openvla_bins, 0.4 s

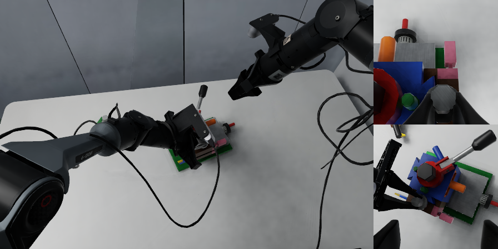R 123 -83 566, -50 35 79, 65 -46 61, 64. L 33 44 679, 64 15 76, 41 76 -50, 17. Camera 710, 0 -55 -83

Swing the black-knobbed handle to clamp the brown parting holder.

120 116 140 111 160 171 164 128 128 128 128 128 128 0
